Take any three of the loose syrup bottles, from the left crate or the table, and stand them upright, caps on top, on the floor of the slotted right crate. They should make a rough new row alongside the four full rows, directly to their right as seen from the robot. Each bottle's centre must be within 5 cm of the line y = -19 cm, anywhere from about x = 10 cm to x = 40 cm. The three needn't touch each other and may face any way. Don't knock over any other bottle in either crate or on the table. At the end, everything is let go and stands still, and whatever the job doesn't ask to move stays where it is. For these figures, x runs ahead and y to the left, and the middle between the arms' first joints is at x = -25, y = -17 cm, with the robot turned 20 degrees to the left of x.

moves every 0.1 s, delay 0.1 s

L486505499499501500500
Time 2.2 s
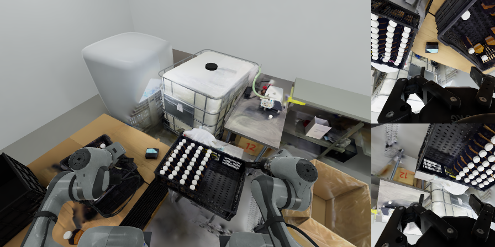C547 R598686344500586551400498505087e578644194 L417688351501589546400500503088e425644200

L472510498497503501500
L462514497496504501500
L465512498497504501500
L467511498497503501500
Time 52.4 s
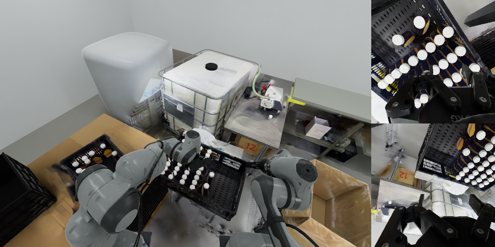C547 R598686344500586551400498505087e578644194 L512738364504600495409502458060e443620283

L467500496500494498500
L467500495499494499500
L467500496499494499500
L467500497499494498500
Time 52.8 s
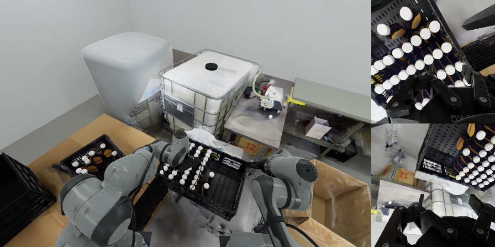C547 R598686344500586551400498505087e578644194 L498738363506600494413502450060e439618275

L466500496499494498500
L466500495500494499500
L467500496500494499500
L467500497499494499500
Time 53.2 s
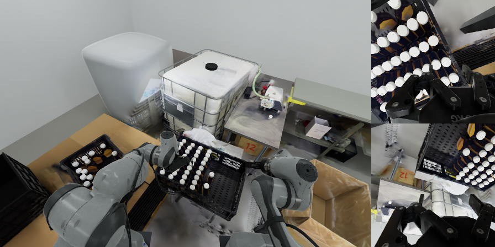C547 R598686344500586551400498505087e578644194 L483738361508599493419502442060e436616269

L467501497499494499500
L466500497499494499500
L467500496499494498500
L466499496499494498500
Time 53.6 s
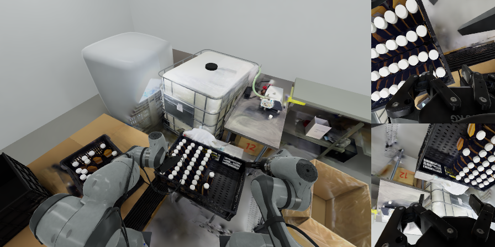C547 R598686344500586551400498505087e578644194 L469739360510599492424502435060e434616264

L466500496499494499500
L467500496499494499500
L467500496500494499500
L466500497500494499500
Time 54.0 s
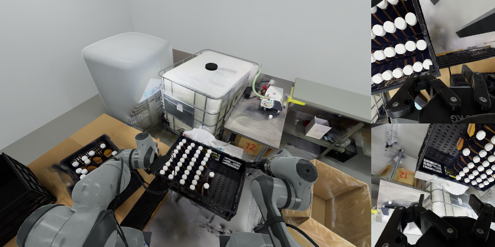C547 R598686344500586551400498505087e578644194 L455739358512599492431503428060e432616260

L466500496499494499500
L465500496499494499500
L465500497499494500500
L465499496499494500500
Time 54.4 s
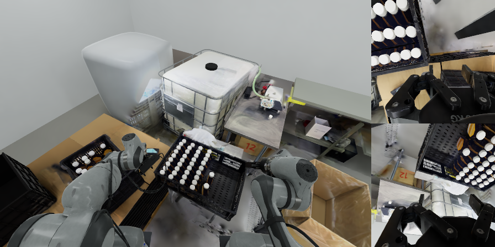C547 R598686344500586551400498505087e578644194 L440739357515599492438503421060e430616257

L466500496499495499500
L465500497499495499500
L465500497499494500500
L466499497499494500500
